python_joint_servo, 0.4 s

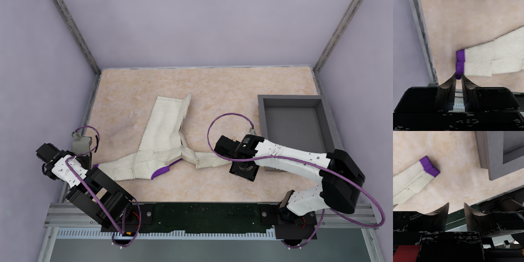R joints 57 81 54 -64 19 81, 135 -142 73, 26 -20 -95, -42 -90 7, 40. L joints 55 67 38 -42 20 54, 149 468 52, 45 6 -89, -1 -100 -8, 12. Camera -173 7 947, 50 3 -87, 1 -100 -3
right.servo_j([0.987, 1.411, 0.934, -1.124, 0.339, 1.420])
right.gripper.move(0.040)
left.servo_j([0.967, 1.163, 0.656, -0.728, 0.354, 0.938])
left.gripper.move(0.012)

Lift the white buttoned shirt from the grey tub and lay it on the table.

right.servo_j([0.995, 1.412, 0.921, -1.068, 0.383, 1.488])
right.gripper.move(0.041)
left.gripper.move(0.000)
